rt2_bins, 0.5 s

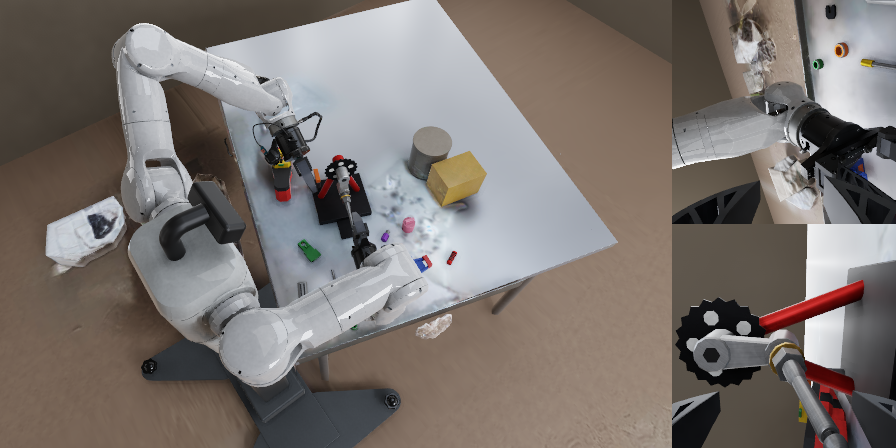R 412 40 106, 39 92 1, 3 0 -100, 71. L 333 114 266, -10 -86 -50, 29 45 -84, 42. Camera -6 -449 1199, 30 41 -86, 81 -59 0

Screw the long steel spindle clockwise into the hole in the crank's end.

0 131 133 129 127 127 128 51 128 128 128 128 128 128 133
